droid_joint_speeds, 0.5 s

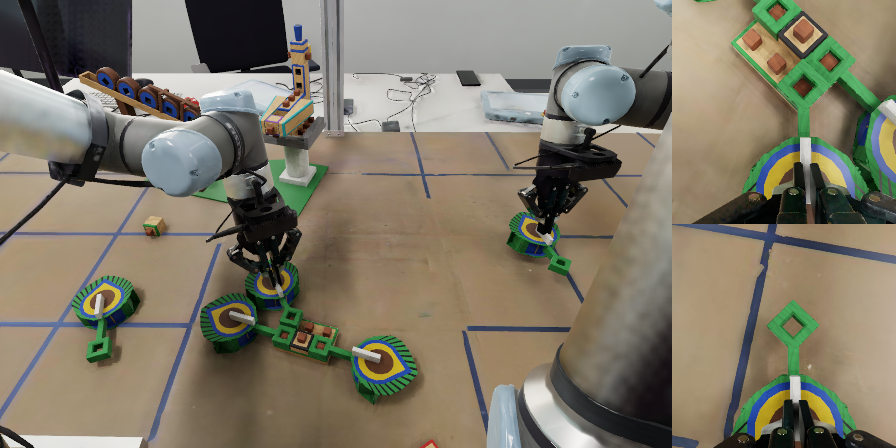R joints 72 -74 108 -112 -97 152, 488 -429 85, -25 -5 -97, -20 98 0, 6. L joints -105 -102 -120 -60 80 137, 372 89 62, -23 -14 -96, -48 88 -1, 7. Camera -67 -31 587, 74 2 -67, 2 -100 -1

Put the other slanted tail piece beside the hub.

[0.00, 0.00, 0.00, 0.00, 0.00, 0.00, 1.00, 0.00, -0.02, -0.01, 0.03, 0.00, 0.00, 1.00]
